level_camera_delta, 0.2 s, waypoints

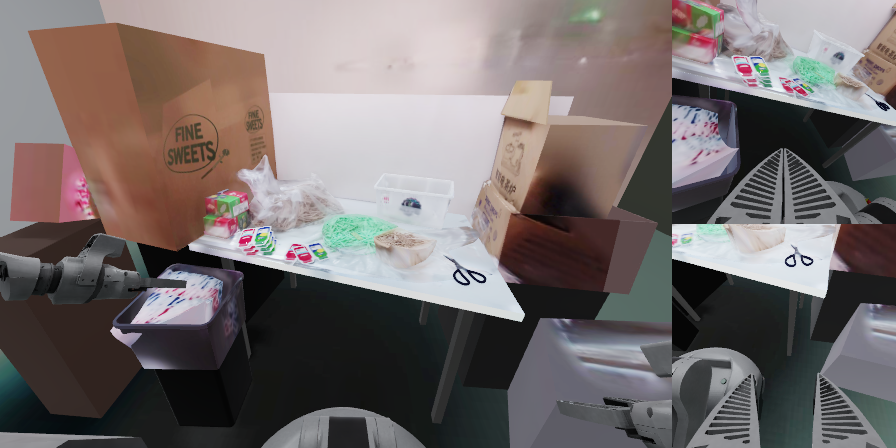R 443 489 284, -4 80 60, 100 0 7, 78. L -399 451 561, 51 57 65, 86 -33 -39, 0. Base. Camera 587, 0 44 90, 100 0 0

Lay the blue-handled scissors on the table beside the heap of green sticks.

R500500500500500500502 L500500500500500500500 B510500501
